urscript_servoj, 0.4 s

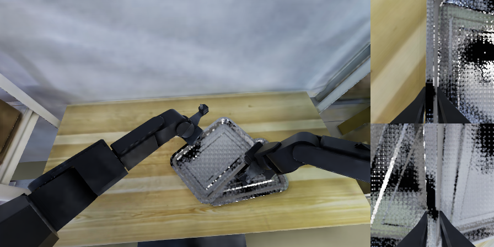R joints -33 48 78 -103 14 49 30, 391 -200 61, 20 17 -97, 75 61 26, 16. L joints 26 -15 -55 78 43 -6 -58, 493 -21 65, 10 -47 -88, -75 -61 24, 15. Torso joints 20. Base. Camera 221 24 647, 50 1 -87, -1 -100 -1
servoj([-0.5685, 0.8357, 1.3548, -1.8027, 0.2475, 0.8566, 0.5152]) # right
rq_move(215) # right
servoj([0.4475, -0.2553, -0.9632, 1.3544, 0.7441, -0.1011, -1.0208]) # left
rq_move(216) # left
set_torso([0.020])
set_base([0.000, 0.000, 0.0000])

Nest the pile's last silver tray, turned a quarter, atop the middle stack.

servoj([-0.3771, 0.9299, 1.2464, -1.8768, 0.1452, 0.7136, 0.6786]) # right
rq_move(255) # right
servoj([0.5415, -0.1435, -1.0529, 1.2016, 0.7460, -0.2700, -1.0218]) # left
rq_move(255) # left
